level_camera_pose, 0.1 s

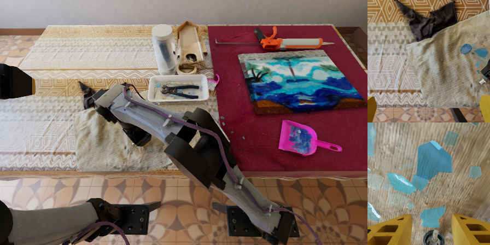R -171 532 203, 0 100 0, 68 0 -74, 32. L -390 248 211, -1 89 46, 100 1 0, 93. Camera 552, -1 89 45, 100 1 0
R457633301500600500568500426032 L402562303499589546600501500093

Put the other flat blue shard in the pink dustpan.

R458635301501600499569499428023 L403562303
